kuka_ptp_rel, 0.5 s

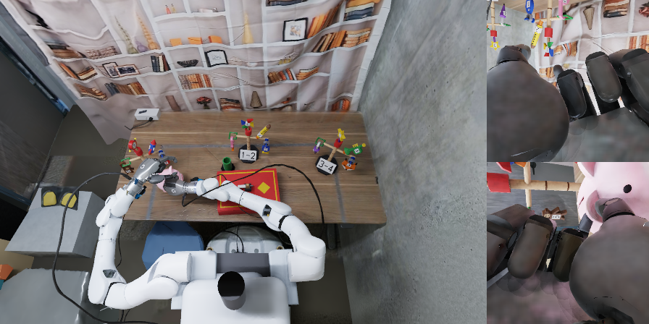R joints -13 3 -73 -68 -122 14 -10, 481 372 123, 78 39 -49, 26 -91 -32, 9, tips -33 -154 230, -33 -171 229, -9 -140 134, 11 -142 126, 27 -153 114. L joints 88 56 -29 -101 -6 -41 -14, 449 299 329, 26 -77 -58, 92 2 39, 39, tips -42 145 229, -42 194 229, -13 148 138, 9 151 137, 24 157 120. Camera -110 -33 1416, 47 2 -88, 0 -100 -2

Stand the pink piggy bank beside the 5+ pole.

R: PTP_REL {A1 -0.25, A2 0.29, A3 -0.27, A4 1.08, A5 -0.31, A6 -0.90, A7 -0.61}
R: GRIP(0.0)
L: GRIP(38.5)
